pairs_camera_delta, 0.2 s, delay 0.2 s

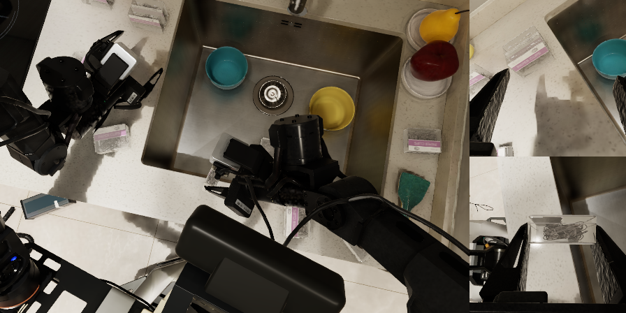R -28 32 582, -73 -7 68, 40 -85 35, 48. L -179 -189 630, 42 -73 53, 73 62 29, 87. Camera 903, 0 -16 -99

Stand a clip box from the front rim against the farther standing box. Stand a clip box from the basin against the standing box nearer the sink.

R: position x=-4 y=-20 z=+10 rotation rx=-4.8 ry=-3.3 rz=+2.6 grip=-12 | L: position x=+14 y=+37 z=-17 rotation rx=+3.0 ry=-3.7 rz=+16.6 grip=+1
